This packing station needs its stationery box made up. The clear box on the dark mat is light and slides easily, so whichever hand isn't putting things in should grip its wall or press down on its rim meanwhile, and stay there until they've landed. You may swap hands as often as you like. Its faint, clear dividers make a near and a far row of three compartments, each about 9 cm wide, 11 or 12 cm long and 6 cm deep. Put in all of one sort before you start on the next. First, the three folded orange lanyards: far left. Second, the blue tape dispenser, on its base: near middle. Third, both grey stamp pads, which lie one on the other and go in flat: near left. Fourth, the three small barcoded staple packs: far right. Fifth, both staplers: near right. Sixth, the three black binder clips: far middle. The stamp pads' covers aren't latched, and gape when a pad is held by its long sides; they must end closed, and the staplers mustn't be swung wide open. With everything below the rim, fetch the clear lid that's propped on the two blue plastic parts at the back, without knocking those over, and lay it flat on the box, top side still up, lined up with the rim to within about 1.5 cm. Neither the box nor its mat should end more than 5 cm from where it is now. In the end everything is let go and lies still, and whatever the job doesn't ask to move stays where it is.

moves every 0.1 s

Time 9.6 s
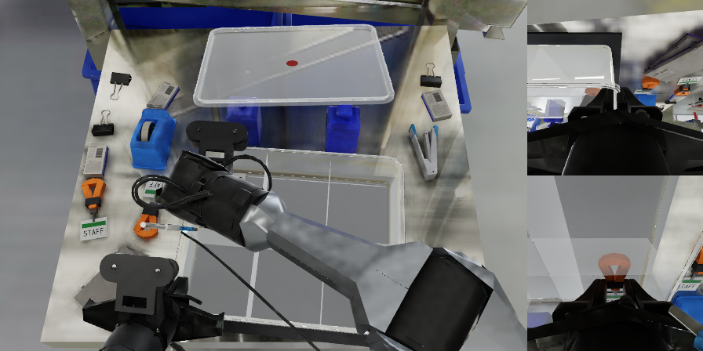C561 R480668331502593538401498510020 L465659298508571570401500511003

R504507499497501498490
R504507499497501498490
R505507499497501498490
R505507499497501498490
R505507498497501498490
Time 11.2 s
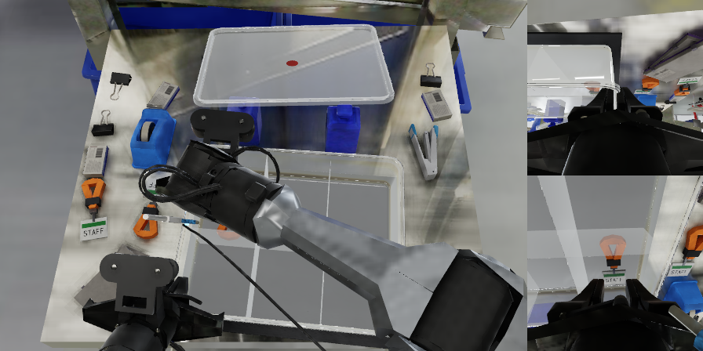C561 R481659330497592540401492511027 L465659298508571570401500511003

R500466501506500505500
R511483500504500501500
R523492499502500497500
R546497498503500494500 L500498500
R564500500504501493500 L500497500
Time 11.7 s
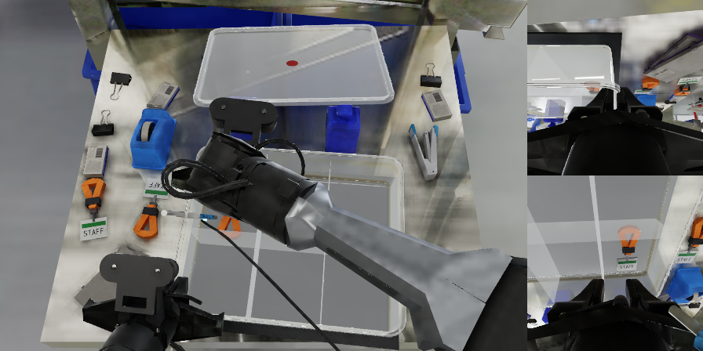C561 R491653328500591542401494512027 L465659298508571570401500511003

R575500500506500493500 L500483500500500500526
R578501501507499494500 L499468500500499500526
R579501500509499496500 L499469502500499500517
R579503500510498497500 L499476504
R572504500511498498500 L489486514498498501500
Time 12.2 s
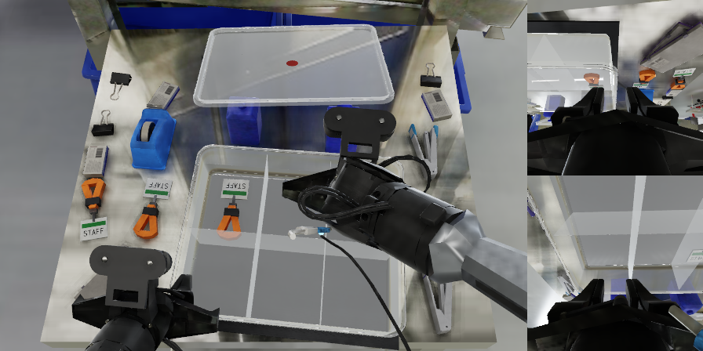C561 R526651326506587550401500513027 L464653298506573569400499509027

R564505500510498498500 L479490524495496500500
R540506501507498499500 L468491536491494499500
R520506502504498499500 L463491543488494498500
R505507503 L458490550487494497500
R499508502 L456490555486494496500
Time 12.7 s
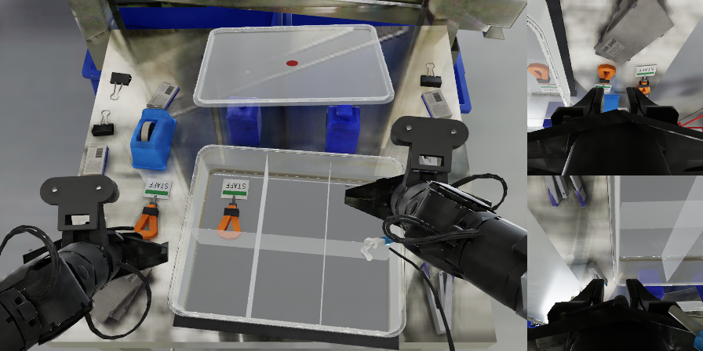C561 R540650325506582557401499513027 L444653312492585553400495493027

R498509502 L455497559487494494516
R498510501 L454502562488494493516
R498510501 L464516553492495494507
R498510501 L475527543496496495500
R498508501 L489522530502498496500
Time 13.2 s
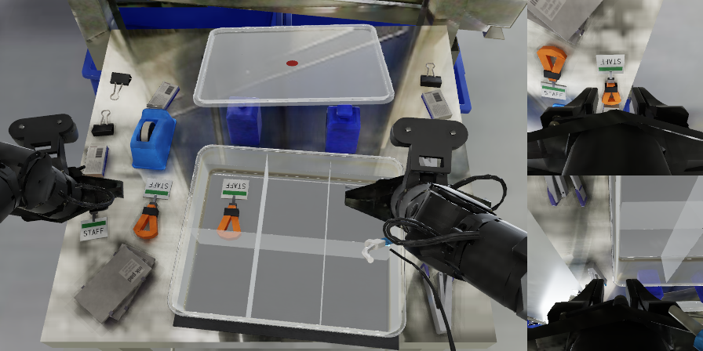C561 R540650325506582558401499512027 L427664328490595528402494484042

R499507501 L499510525507499496500
R499506500 L504496521510500496500
R500503500 L505491518509500496500
L504488516509500496500
L504488516509500496500
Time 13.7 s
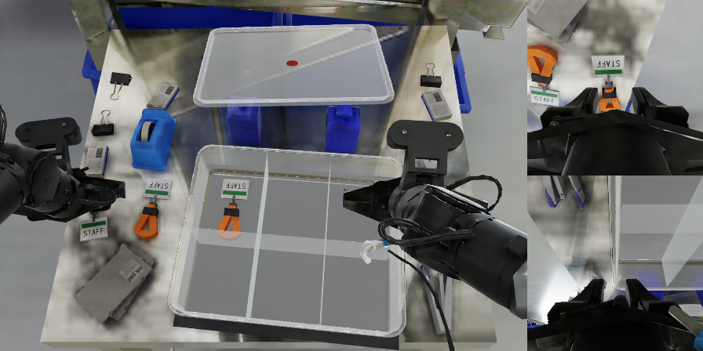C561 R540652325506582557401500511027 L426668330490595528401495484042

L504487516509500496500
L505487516509499496500
L504488513507499497500
L503490510506500498500
L501491507505500499500
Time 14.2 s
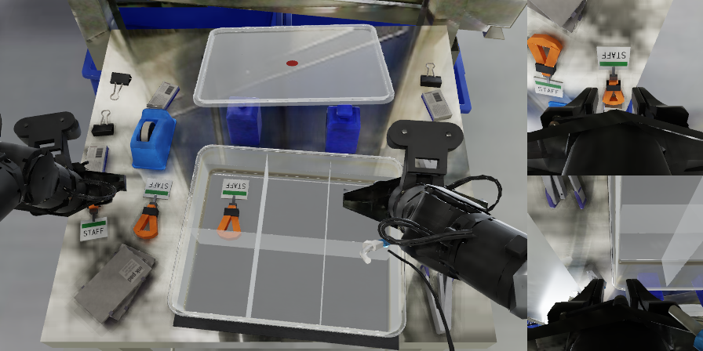C561 R540652325506582557401500511027 L428667332493594532401498483042

L501493505503500500500
L500496503
L500498501
hold
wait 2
R500502500 L500505499
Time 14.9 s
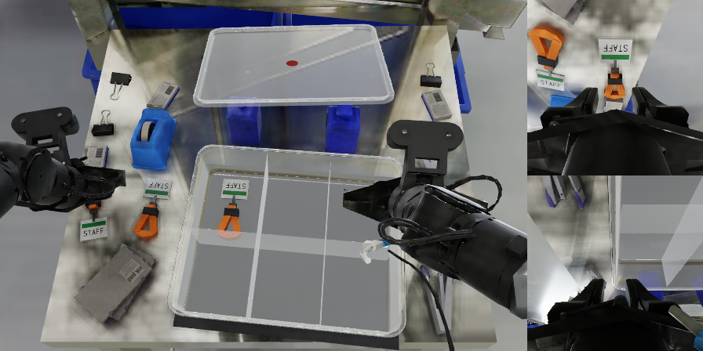C561 R540652325506582557401500511027 L428665334494593535401500483042

R500504500 L500511499
R500511500 L500518500
R500518499 L499526499
R500521500 L499525498
R499521500 L499520498
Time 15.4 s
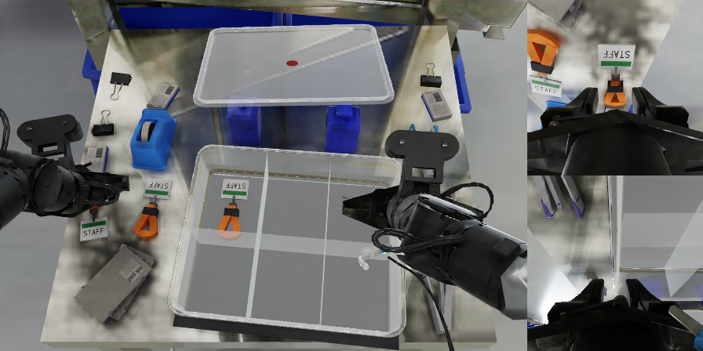C561 R540657325507582556401500512027 L428670334494593536402500482042

R499513500 L500513498
R499507500 L499510498
R500503500 L499509497
L499509496
R501501499 L500509496
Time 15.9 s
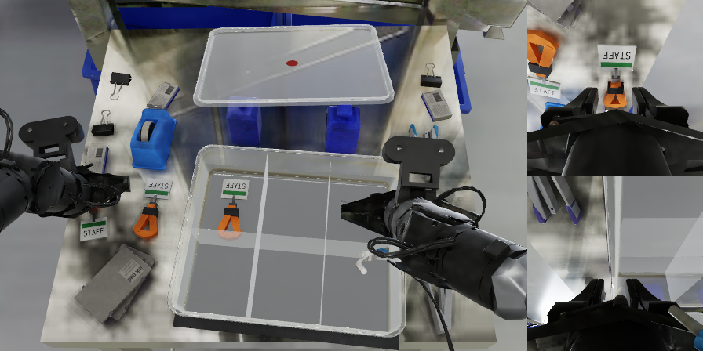C561 R540660325506582557401499511027 L428671334494593536402500482042

R501501499 L500509496
R501501499 L500506498
L500504499
R501501499499500500485 L500501499499500500467
R500500499499500500485 L500500499500500500467
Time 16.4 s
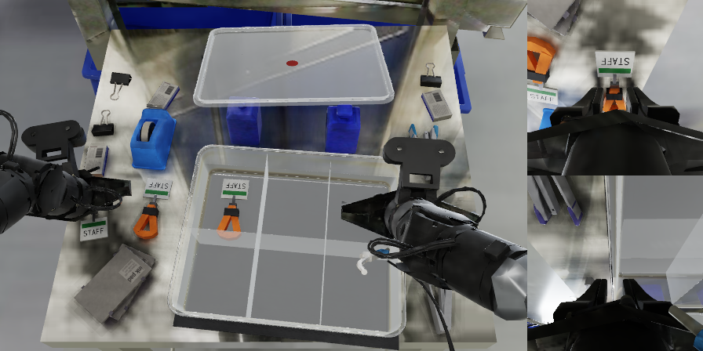C561 R540660325506582557401500511015 L428673334493593535402499482024

R500500499499500500481 L500500499500500500481
R500500499499500500487 L500500499500500500490
L500500499500500500490
L500500500500500500490
hold
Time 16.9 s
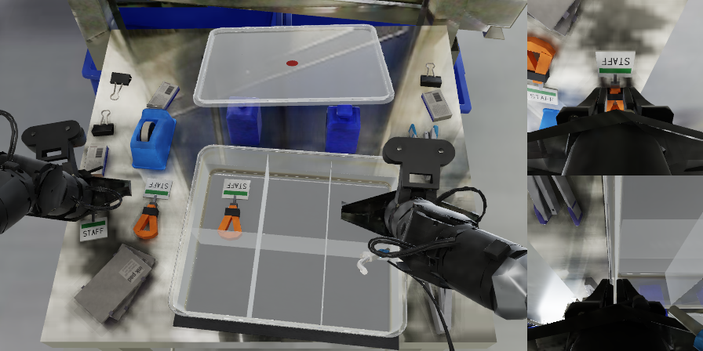C561 R540660325506582557401500511002 L428673334493593535402499483020

hold
L500492500
L500484499
L503463499
L506442500500501499490
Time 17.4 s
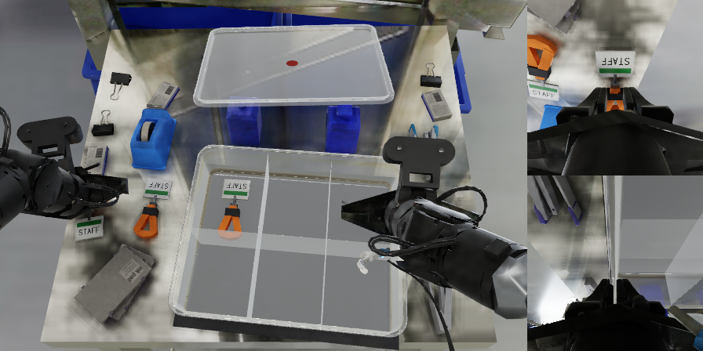C561 R540660325506582556401500511002 L427667333492594534402498483020

L529439501501504499490
L550445499500507499490
L568466498500510499490
L576481498500510499490
L578490499500510499490
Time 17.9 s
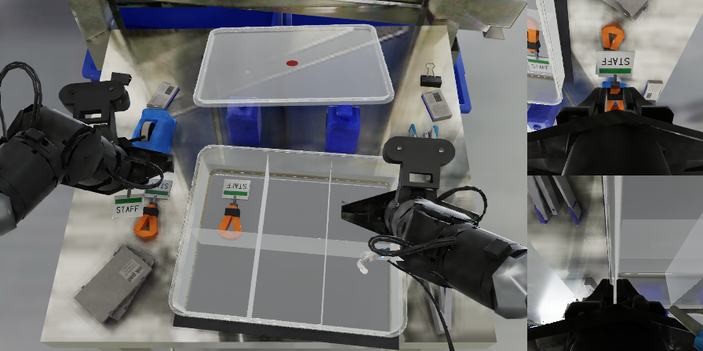C561 R540660325506582556401500511002 L451652333499593536400500495020

L578495501499510500490
L574496501499510500490
L570496501500510501490
L549497500501507501490
L530497500501504501490
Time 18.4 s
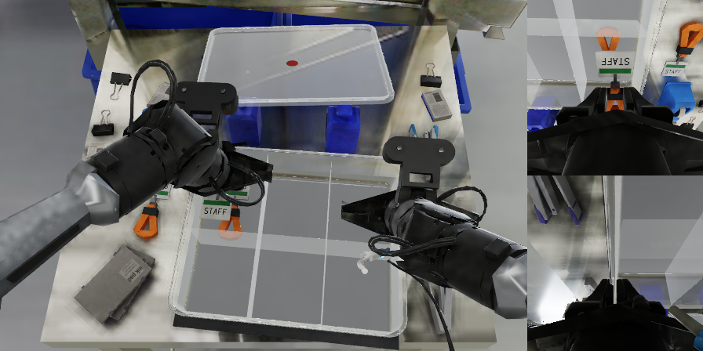C561 R540660325506582556401500511002 L479653332504594535400501509019

L512496500
L503494502
L500493501
L499492501
L499492501
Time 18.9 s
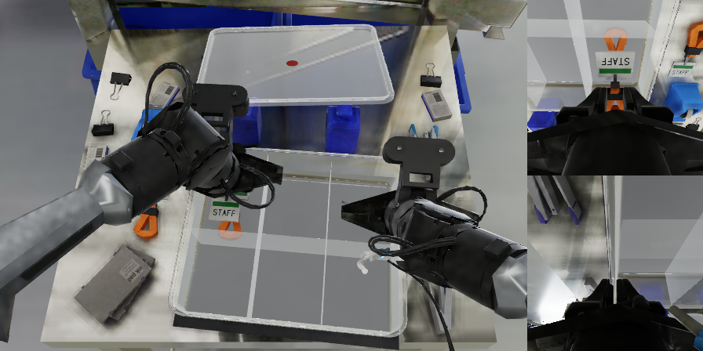C561 R540660325506582556401500511002 L482654332504594535401500510019

L499492501
L499494501
L499495500
L499497500
L500497500
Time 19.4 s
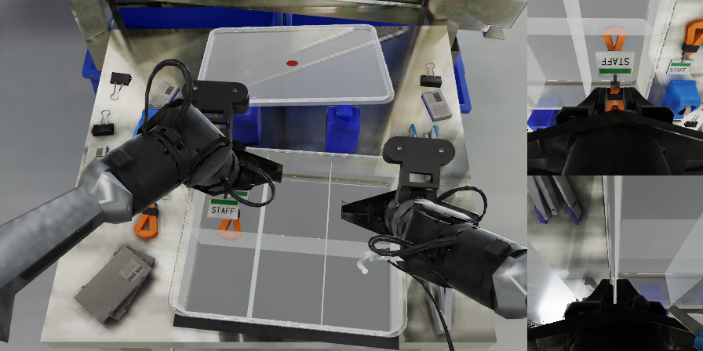C561 R540660325506582556401500511002 L481653332503594535401499510020

L500497500
L500498500
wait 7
L501505500
L502511500
L502525501
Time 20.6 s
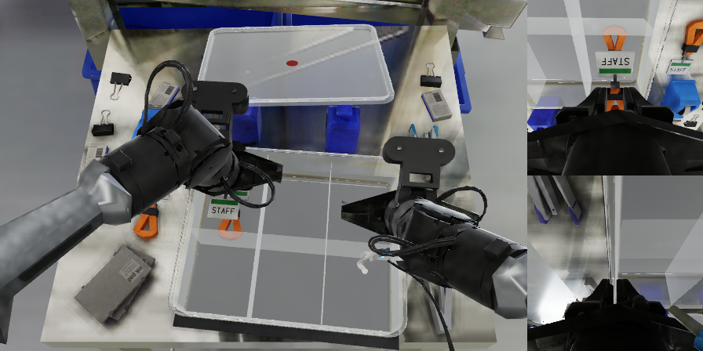C561 R540660325506582556401500511002 L481652332503593535400500510020

L502538501
L502543502
L502543502
L502531502
L502521501
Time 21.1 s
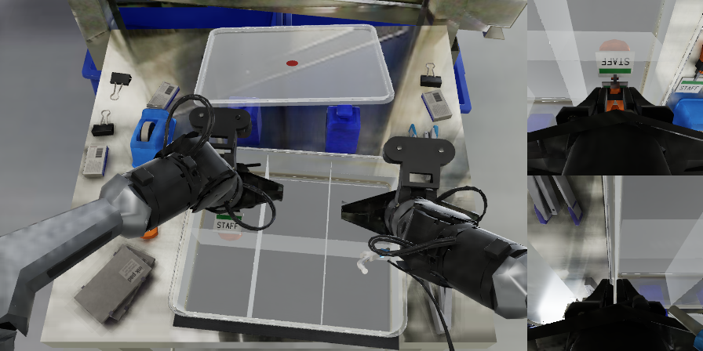C561 R540660325506582556401500511002 L481665332503593536400500510020

L502512500
L501509500
L500508499
L500508499
L500509499
L500508500
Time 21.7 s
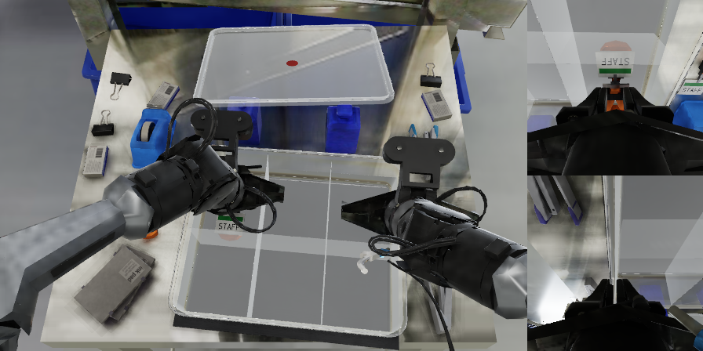C561 R540660325506582556401500511002 L482666332504593537400500510020

L500507500
L500504500
hold
hold
hold
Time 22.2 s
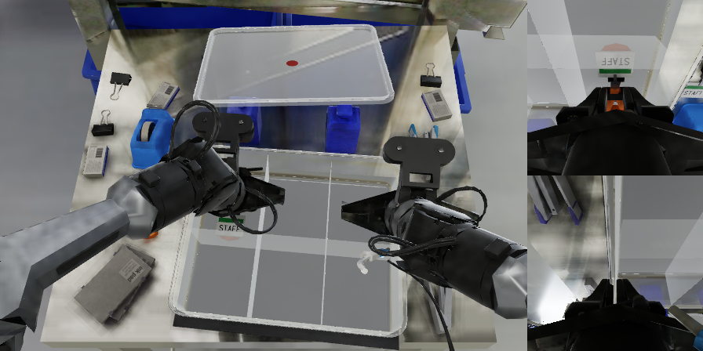C561 R540660325506582556401500511003 L482668332503593536401500510020

L500492500499500500514
L499484499500500500507
L499465499
L499447498
L500450498
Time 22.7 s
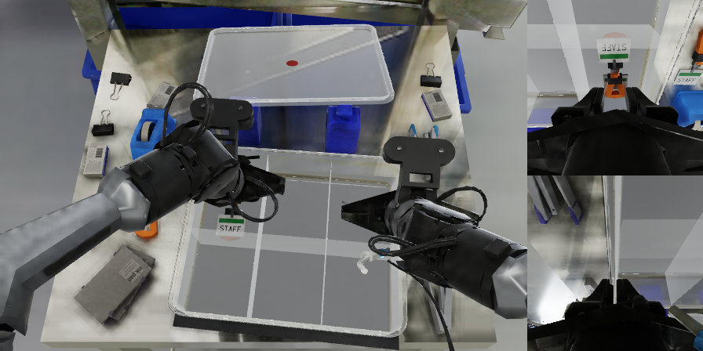C561 R540660325506582556401500511003 L482659333502593536401499510027

L499464497
L496481496
L493490496
L474492491
L454494486
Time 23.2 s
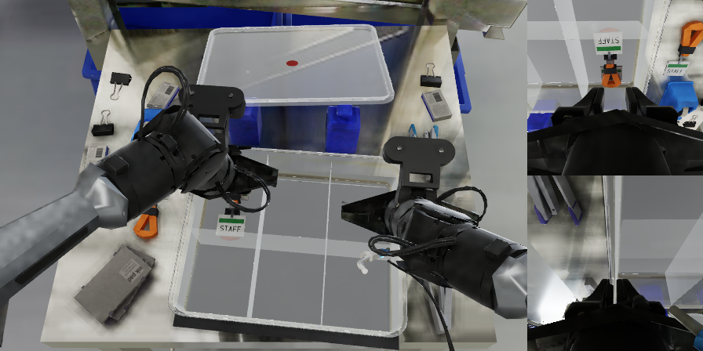C561 R540660325506582556401500511003 L477654331502593535401498511027

L436496483
L430496482500501499500
L440500485500501499508
L451504487500501498508
L473521493501501498513
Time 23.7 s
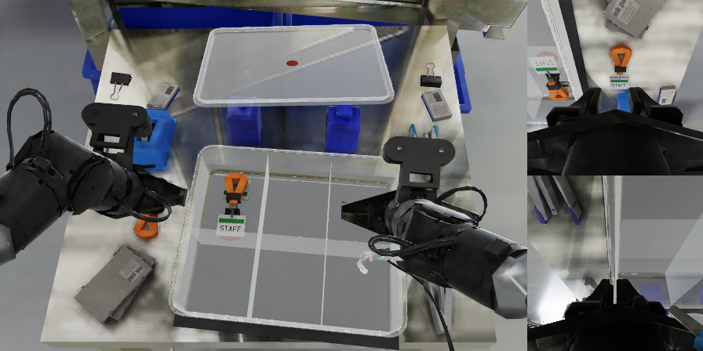C561 R540660325506582556401500511003 L451654325502594535401498511036

L489536498501501498509
L499538502
L502534504
L501522504
L500512503
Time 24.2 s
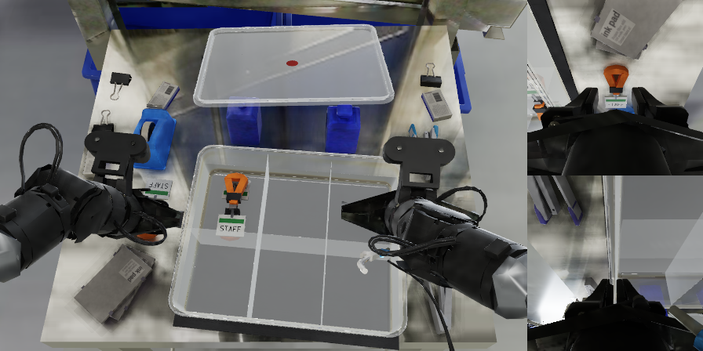C561 R540660325506582556401500511003 L450665324504593536401499513042

L500506503
L500505502
L499505501
L499505501
L500504501
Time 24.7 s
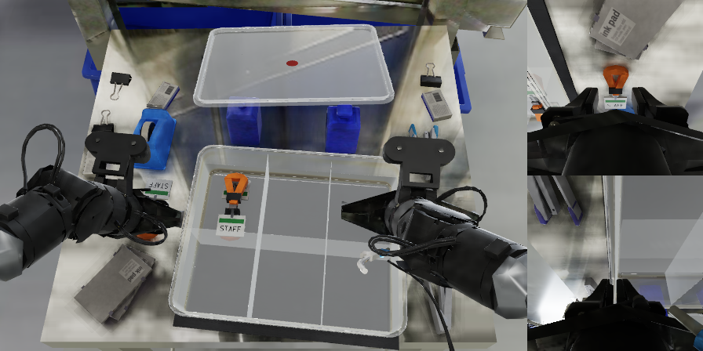C561 R540660325506582556401500511003 L450666325504593536401499513042

L500503501
hold
hold
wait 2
L501505507
L502511513
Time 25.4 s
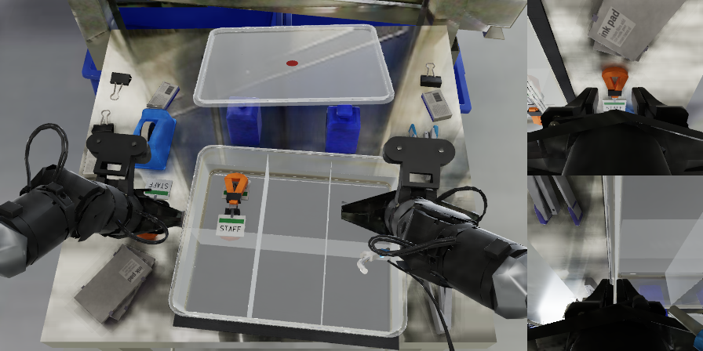C561 R540660325506582556401500511002 L450667325503593535401499512042

L502515518
L503514521
L502507516
L502501510
L502497506
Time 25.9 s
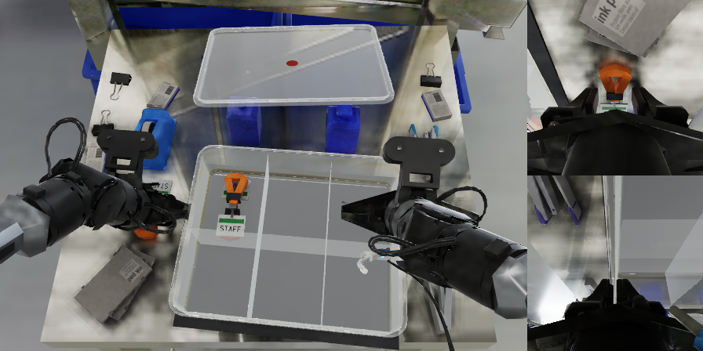C561 R540660325506582556401500511002 L450673330503594535401500511042

L501497504
L501497503
L501497503
L501497503
L501498502
L501498501
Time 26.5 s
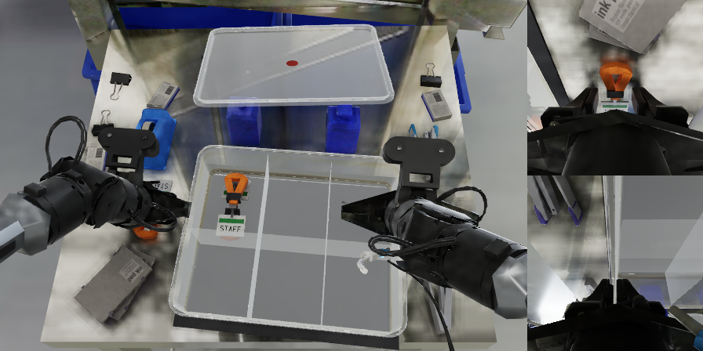C561 R540660325506582556401500511002 L450673331504594535401500511042

hold
L500499500500500500467
L500499500500500500467
L500499500500500500481
L500499500500500500490
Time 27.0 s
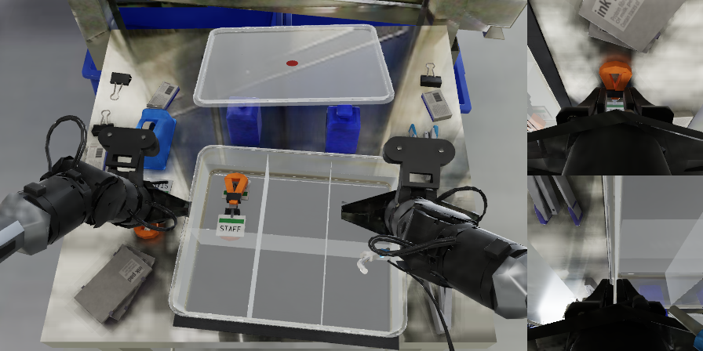C561 R540660325506582556401500511002 L451673331504593535401500512020

L500500500500500500490
L500500500500500500490
L500492499
L500484499
L499463498
L499445497
L500444496
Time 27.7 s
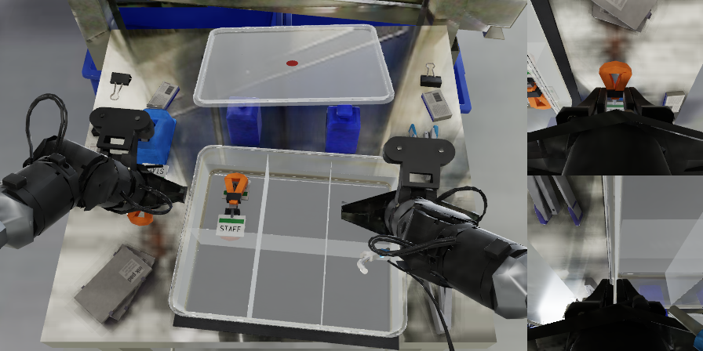C561 R540660325506582556401500511002 L451664332504593536401499512020

L501452495
L519472494
L537487494
L559495494499499499490
L571500495
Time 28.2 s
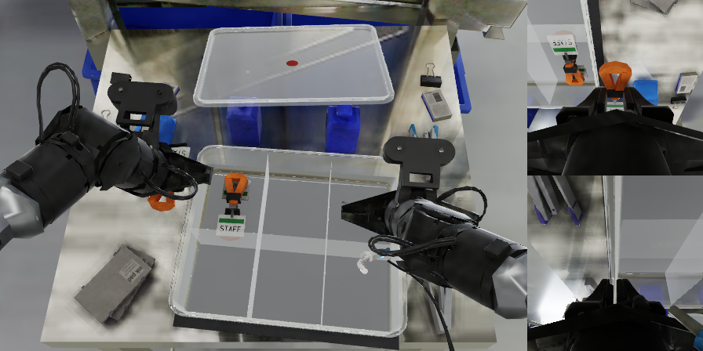C561 R540660325506582556401500511003 L465650331506593536401501512020

L565502496
L554502497499498501490
L530503497499498502490
L512503498
L501502498
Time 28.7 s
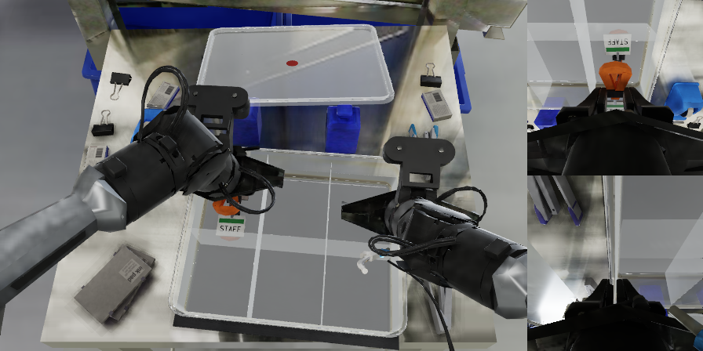C561 R540660325506582556401500511003 L482652330506593535401502511020

L497500498
L497499498
L497499498
L497499498
L497499498
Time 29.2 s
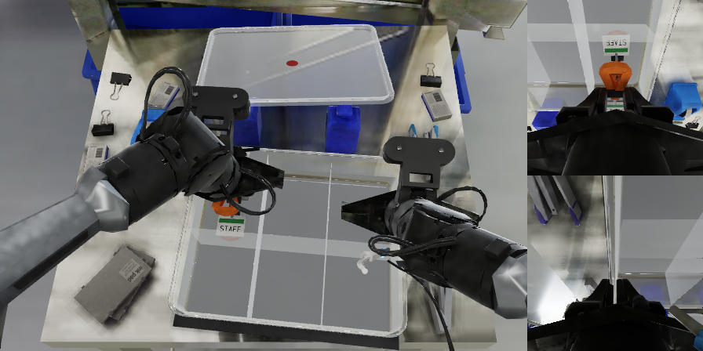C561 R540660325506582556401500511003 L482652330504593535401501511020

L498499499
hold
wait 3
L500505499
L500511499
L500524500
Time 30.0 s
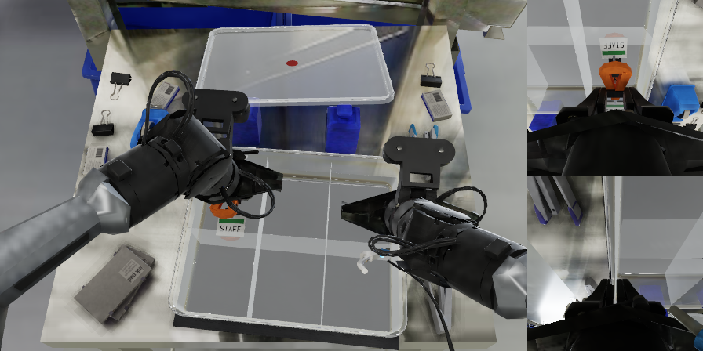C561 R540660325506582556401500511003 L481653329503594535401499510020

L501535501
L502535502
L502531502
L502519501
L502511501
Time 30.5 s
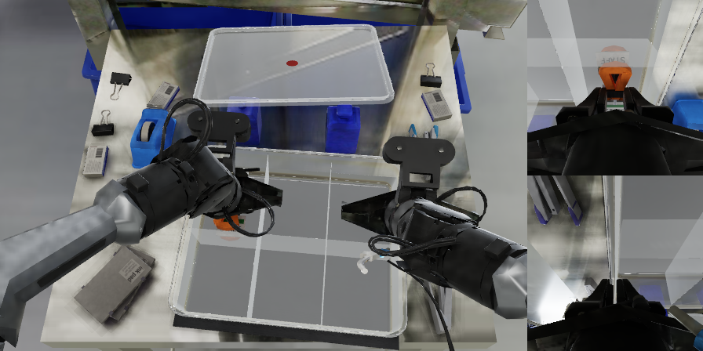C561 R540660325506582556401500511003 L481663330503593536401499510020

L502507500
L501506500
L501506500
L501506500
L500504500
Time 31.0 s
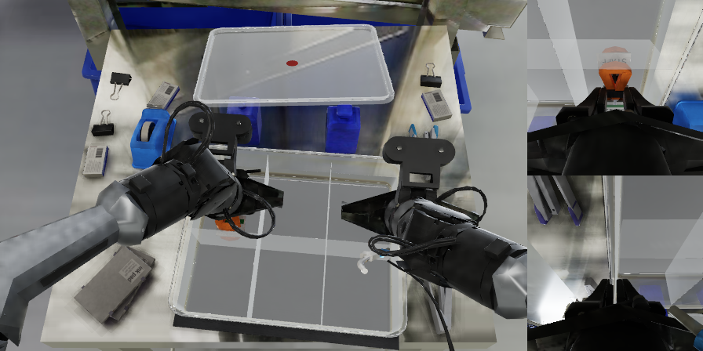C561 R540660325506582556401500511003 L481665330503593536401499510020

L500502500
hold
hold
hold
L500492500500500500514
L500483500500500500507
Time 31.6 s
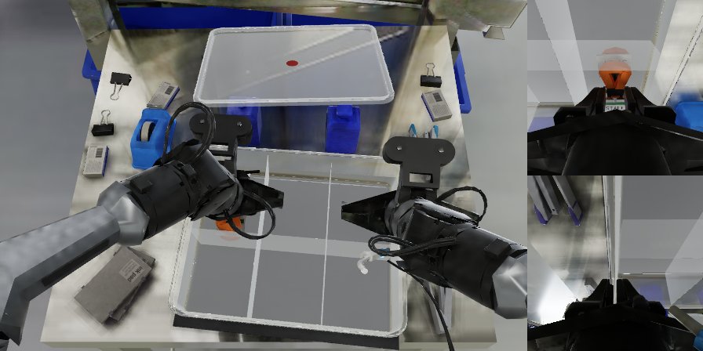C561 R540660325506582556401500511003 L482665330503593536401499511023

L499466499
L499451498
L499458498
L499472497
L493486502
